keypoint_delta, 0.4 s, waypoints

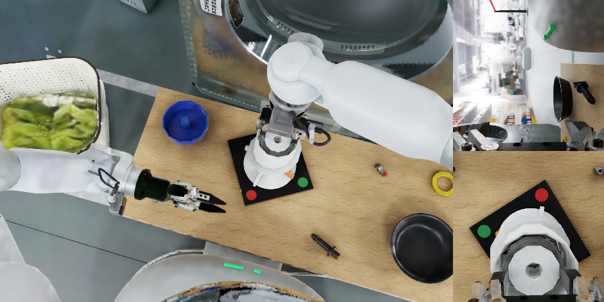R 113 938 348, 0 100 -1, -96 0 28, 56. L -9 982 205, 96 1 -27, -1 100 0, 84. Camera 1264, 0 95 32, 100 0 0

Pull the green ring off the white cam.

R500446497485501508512500499 L523498492501501499499492500
